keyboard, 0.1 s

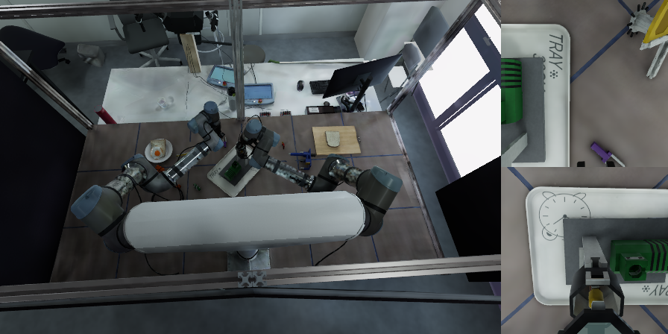R -60 1410 803, -26 95 15, -62 -4 -78, 60. L -220 1416 873, -1 100 0, -78 0 62, 21. Camera 1651, 0 91 42, 100 0 0

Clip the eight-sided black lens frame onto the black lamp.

R> f1 x39 L> x1
